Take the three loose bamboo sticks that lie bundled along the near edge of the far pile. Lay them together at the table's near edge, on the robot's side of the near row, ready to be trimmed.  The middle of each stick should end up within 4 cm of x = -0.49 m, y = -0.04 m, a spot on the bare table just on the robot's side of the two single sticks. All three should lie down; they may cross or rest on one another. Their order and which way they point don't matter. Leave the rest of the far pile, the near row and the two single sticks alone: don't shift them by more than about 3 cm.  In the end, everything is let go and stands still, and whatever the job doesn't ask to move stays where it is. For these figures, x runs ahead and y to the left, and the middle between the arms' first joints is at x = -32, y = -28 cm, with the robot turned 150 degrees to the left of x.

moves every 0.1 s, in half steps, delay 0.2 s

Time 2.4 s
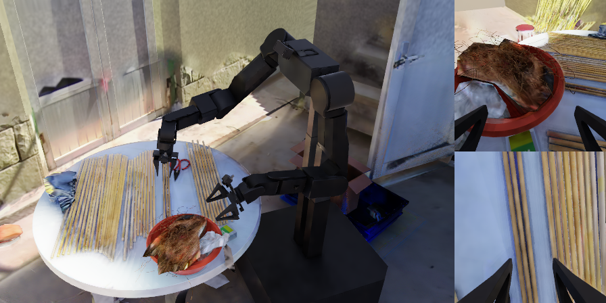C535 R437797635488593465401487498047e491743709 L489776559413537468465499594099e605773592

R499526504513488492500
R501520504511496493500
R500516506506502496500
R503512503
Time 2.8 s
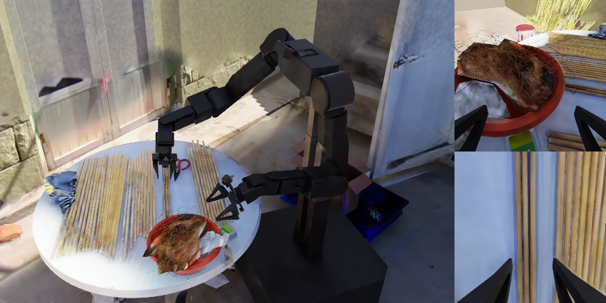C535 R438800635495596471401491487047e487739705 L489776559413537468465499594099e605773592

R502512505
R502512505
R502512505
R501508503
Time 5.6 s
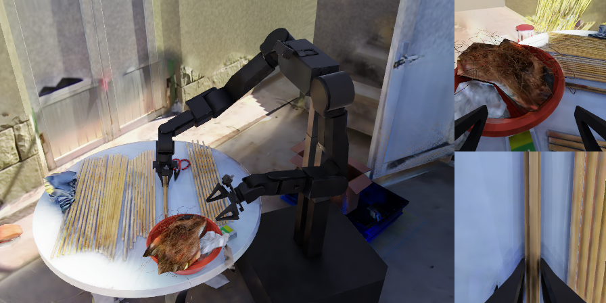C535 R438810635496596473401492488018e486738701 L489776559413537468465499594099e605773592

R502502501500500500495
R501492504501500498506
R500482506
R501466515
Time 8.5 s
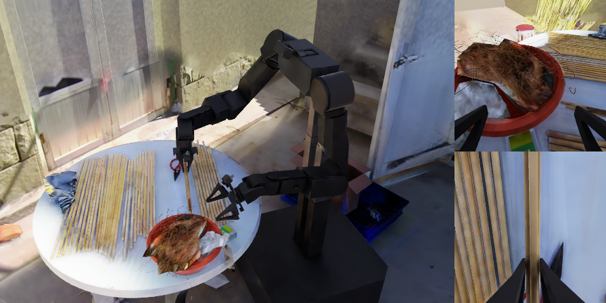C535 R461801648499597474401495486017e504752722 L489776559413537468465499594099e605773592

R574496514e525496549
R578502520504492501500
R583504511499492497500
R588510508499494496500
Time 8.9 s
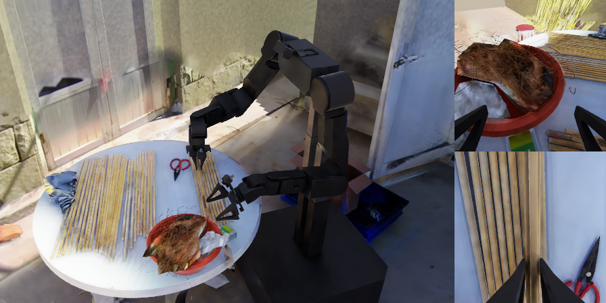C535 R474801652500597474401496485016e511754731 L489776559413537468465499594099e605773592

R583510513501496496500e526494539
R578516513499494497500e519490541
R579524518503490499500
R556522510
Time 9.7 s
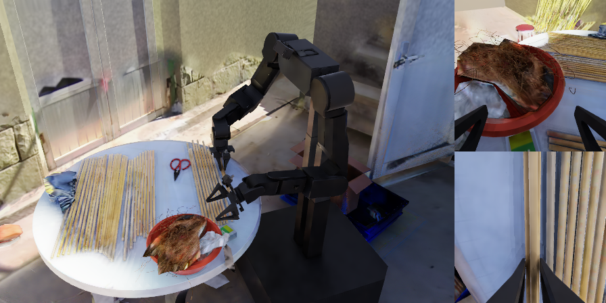C535 R498806657503596474402499482016e523755742 L489776559413537468465499594099e605773592

R517520506
R509518505
R507518505503500499518
R508516507505500498518
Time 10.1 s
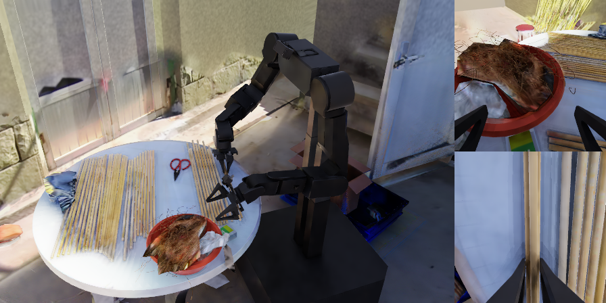C535 R502808657504596473402499481016e523755743 L489776559413537468465499594099e605773592

R508516507505500498511
R509516505
R507516505
R504514506
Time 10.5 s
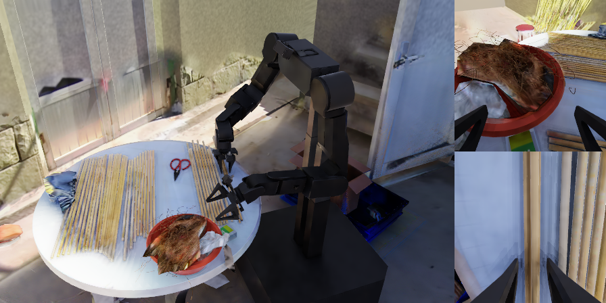C535 R502809657504596473402498481033e523755743 L489776559413537468465499594099e605773592

R503492503
R503474503
R507436498498500499522
R508404496495498502522
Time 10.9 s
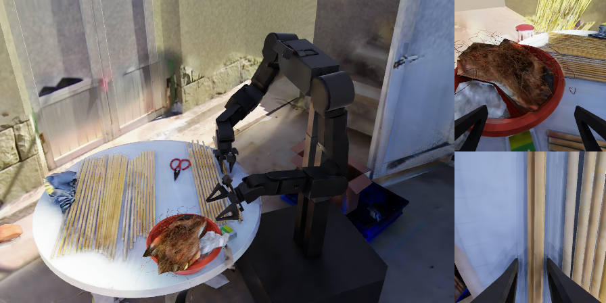C535 R503809658505597475402500481033e523755743 L489776559413537468465499594099e605773592

R515388493491498507532e466462528
R523390495493498508522e459456530
R520424499495490507512
R509460486492492505500
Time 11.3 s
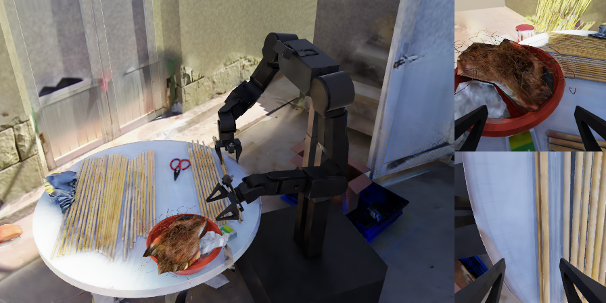C535 R506796660507597477401503485069e521752746 L489776559413537468465499594099e605773592

R506484489495496502500
R503484491
R503484491
R503484491
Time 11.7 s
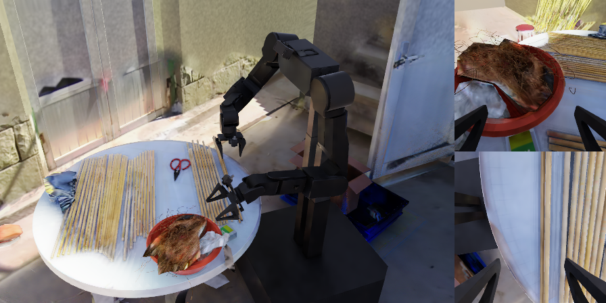C535 R507790660505597476402501482075e518749748 L489776559413537468465499594099e605773592

R503488492
R499492496
R499496497
hold
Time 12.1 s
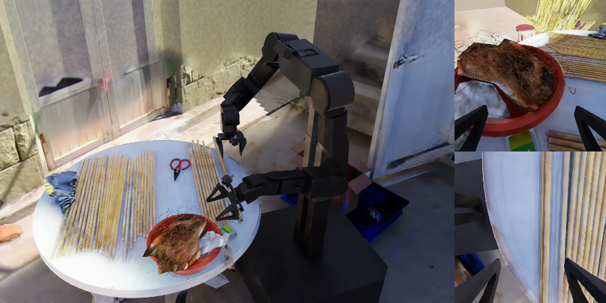C535 R508789659505597475402500481075e518749748 L489776559413537468465499594099e605773592

hold
hold
hold
hold
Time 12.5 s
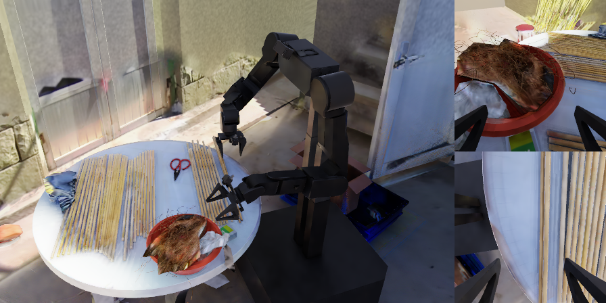C535 R508789659505597475402500481075e518749748 L489776559413537468465499594099e605773592

hold
hold
hold
hold
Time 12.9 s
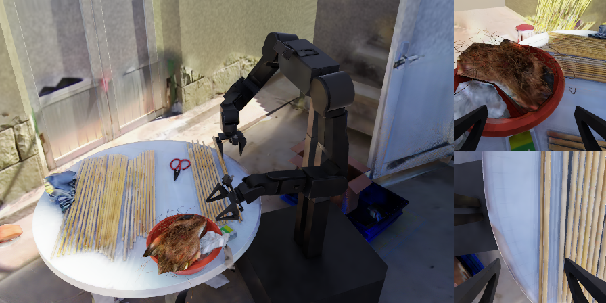C535 R508789659505597474402500481075e518749748 L489776559413537468465499594099e605773592

hold
hold
hold
hold
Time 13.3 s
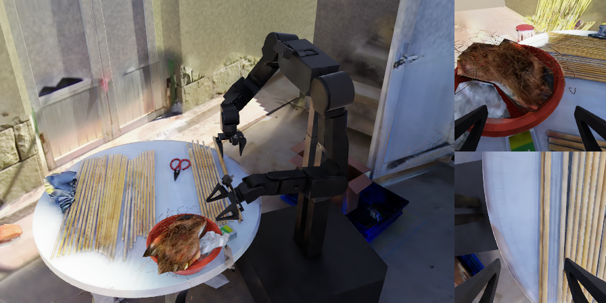C535 R508789659505597474402500481075e518749748 L489776559413537468465499594099e605773592

done
